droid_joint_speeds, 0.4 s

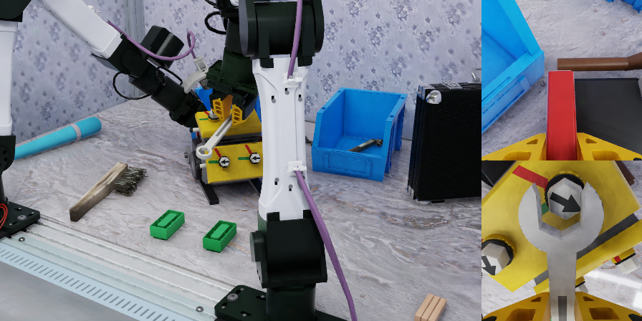R joints 41 104 94 -65 -6 33, 289 -29 160, 12 25 -96, 17 -96 -23, 14. L joints -20 101 56 2 18 16, 417 111 86, 56 -51 -65, -68 -73 0, 16. Camera -575 -594 513, 78 49 -39, 53 -85 -1

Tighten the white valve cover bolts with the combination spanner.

[-0.02, -0.02, -0.04, 0.02, 0.02, -0.10, 1.00, 0.00, 0.00, 0.00, 0.00, 0.00, 0.00, 1.00]
